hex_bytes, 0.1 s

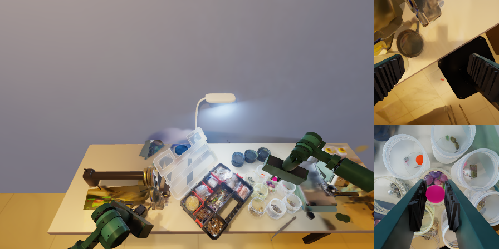R 415 783 421, 13 97 23, 87 0 -50, 22. L -187 782 231, 13 97 21, 86 0 -51, 80. Base. Camera 899, 0 71 71, 100 1 0

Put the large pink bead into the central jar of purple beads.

7F37F7835800800800C38800800800800800800000800800800
